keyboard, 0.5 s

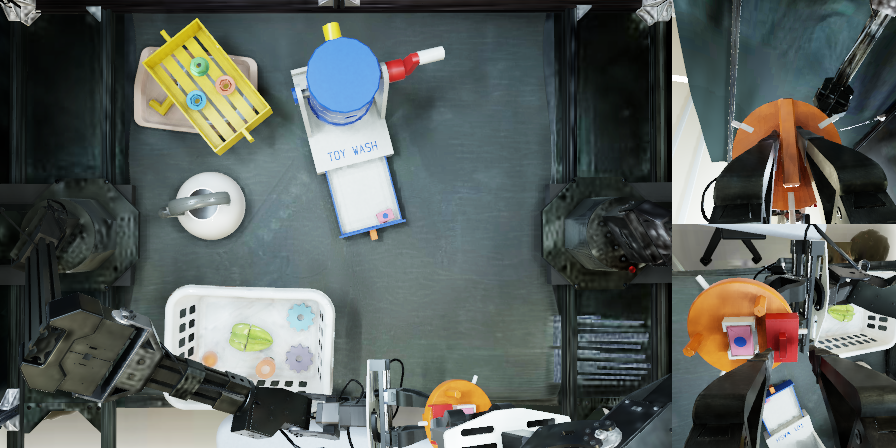R 138 538 -228, -34 90 -27, -94 -34 6, 26. L 155 614 -249, 95 -29 11, -3 26 97, 12. Camera 870, 1 100 1, 100 -1 0

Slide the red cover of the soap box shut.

R> d15 f6 s1 x12 L> x12
